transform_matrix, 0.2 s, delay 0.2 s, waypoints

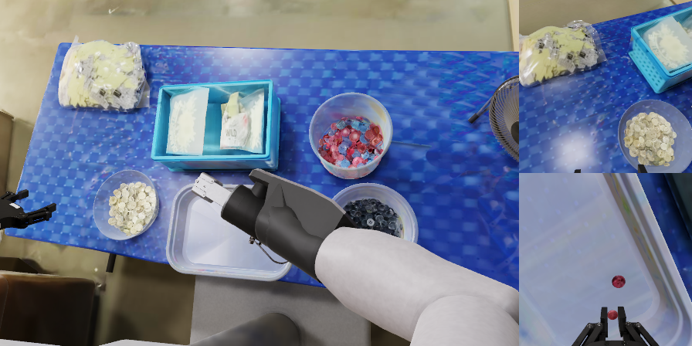R 249 -29 31, 4 6 -100, 86 -51 0, 12. L 265 430 177, 53 -21 -82, -38 -93 -1, 70. Camera 150 -197 869, 24 22 -94, 6 -97 -22
right matrix: 0.505 0.863 0.036 0.249 0.860 -0.506 0.063 -0.029 0.072 -0.001 -0.997 0.031; gripper: 0.012
left matrix: 0.759 -0.379 0.530 0.265 -0.318 -0.925 -0.206 0.430 0.568 -0.012 -0.823 0.177; gripper: 0.070

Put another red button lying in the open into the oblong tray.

right matrix: 0.500 0.865 0.032 0.245 0.863 -0.501 0.061 -0.028 0.069 -0.003 -0.998 0.018; gripper: 0.032
